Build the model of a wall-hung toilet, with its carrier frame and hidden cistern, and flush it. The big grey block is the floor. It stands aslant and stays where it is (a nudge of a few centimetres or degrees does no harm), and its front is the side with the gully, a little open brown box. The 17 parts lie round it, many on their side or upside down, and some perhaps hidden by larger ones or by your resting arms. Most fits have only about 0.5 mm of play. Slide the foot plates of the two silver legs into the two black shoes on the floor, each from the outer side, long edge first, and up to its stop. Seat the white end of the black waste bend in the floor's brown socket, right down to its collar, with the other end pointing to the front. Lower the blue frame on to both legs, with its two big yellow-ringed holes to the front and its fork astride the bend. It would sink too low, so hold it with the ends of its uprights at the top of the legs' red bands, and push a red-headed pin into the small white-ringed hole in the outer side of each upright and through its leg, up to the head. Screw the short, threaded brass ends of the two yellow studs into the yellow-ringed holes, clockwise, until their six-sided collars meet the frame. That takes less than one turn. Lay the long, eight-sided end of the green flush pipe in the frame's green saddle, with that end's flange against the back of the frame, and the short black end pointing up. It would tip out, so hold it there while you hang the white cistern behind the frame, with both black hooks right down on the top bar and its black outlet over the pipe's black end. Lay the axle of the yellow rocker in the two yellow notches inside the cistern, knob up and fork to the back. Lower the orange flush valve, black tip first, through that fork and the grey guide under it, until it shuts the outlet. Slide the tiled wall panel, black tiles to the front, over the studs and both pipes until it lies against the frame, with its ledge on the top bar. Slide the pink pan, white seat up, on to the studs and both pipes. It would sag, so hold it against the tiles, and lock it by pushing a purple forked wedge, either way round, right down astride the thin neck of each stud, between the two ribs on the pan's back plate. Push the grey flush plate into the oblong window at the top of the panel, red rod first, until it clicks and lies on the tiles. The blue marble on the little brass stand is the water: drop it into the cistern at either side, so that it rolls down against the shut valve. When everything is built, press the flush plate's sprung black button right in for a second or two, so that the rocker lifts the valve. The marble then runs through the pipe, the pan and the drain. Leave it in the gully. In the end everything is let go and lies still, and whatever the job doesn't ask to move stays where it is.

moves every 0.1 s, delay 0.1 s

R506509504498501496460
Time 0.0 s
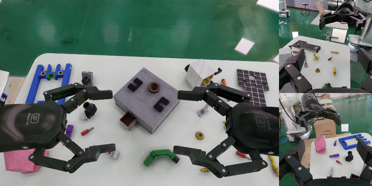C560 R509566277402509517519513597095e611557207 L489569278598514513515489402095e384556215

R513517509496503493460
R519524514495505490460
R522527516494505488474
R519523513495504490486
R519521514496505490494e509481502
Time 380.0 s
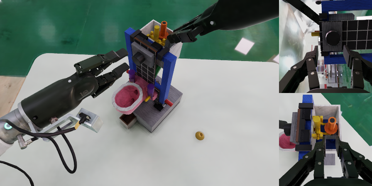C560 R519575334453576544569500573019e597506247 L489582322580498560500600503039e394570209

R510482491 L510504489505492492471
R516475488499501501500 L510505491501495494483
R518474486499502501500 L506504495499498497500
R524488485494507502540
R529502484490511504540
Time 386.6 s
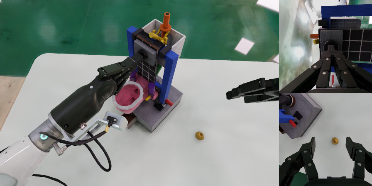C560 R565608306464589528592538498059e614515229 L497583325574487566508599510000e408582206

hold
hold
hold
hold
hold
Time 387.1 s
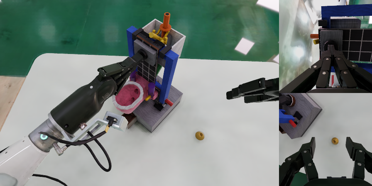C560 R565608306464589528592538498059e614515229 L497583325574487566508599510000e408582206

hold
hold
hold
hold
hold
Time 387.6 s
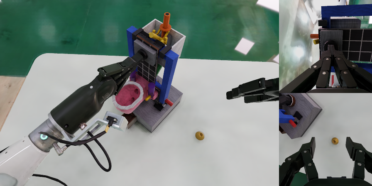C560 R565608306464589528592538498059e614515229 L497583325574487566508599510000e408582206

hold
L498500497
L495501494
L493502493
L493502493
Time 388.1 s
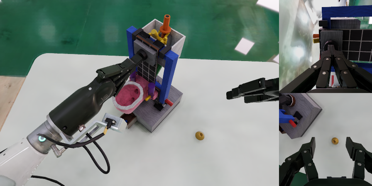C560 R565608306464589528592538498059e614515229 L496583323574487566509599510000e407582204

L489502488500499500540
L485502484500499500540
L482504481500500500531
L481504482500500500512
L483504485
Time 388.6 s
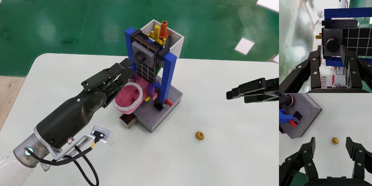C560 R565608306464589528592538498059e614515229 L490583316574486566509599511038e404581198

L490504491
L492502492
L491500492
L491501493
L493501494
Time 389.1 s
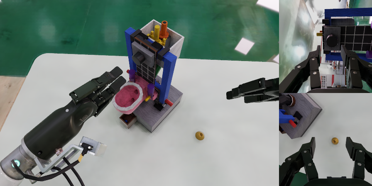C560 R565608306464589528592538498059e614515229 L486584312574486566509599511039e401579193

L493501494
L493501494
L493501495
L494501496
L496501498
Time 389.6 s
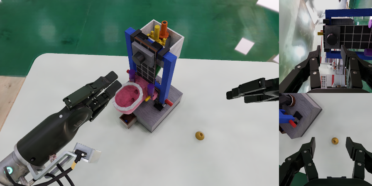C560 R565608306464589528592538498059e614515229 L483584309574486566509599511039e400578191

L497501500
L498500500
L498500501
hold
hold
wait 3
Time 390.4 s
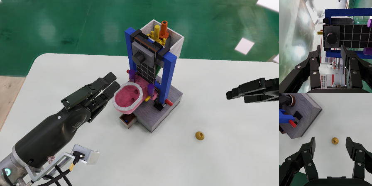C560 R565608306464589528592538498059e614515229 L482584308574486566509599511039e400578190

hold
hold
hold
hold
hold
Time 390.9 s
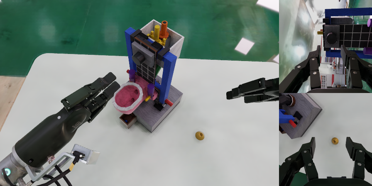C560 R565608306464589528592538498059e614515229 L482584308574486566509599511039e400578190

hold
hold
hold
hold
hold
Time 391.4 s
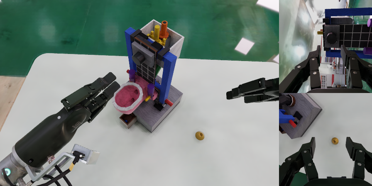C560 R565608306464589528592538498059e614515229 L482584308574486566509599511039e400578190

done
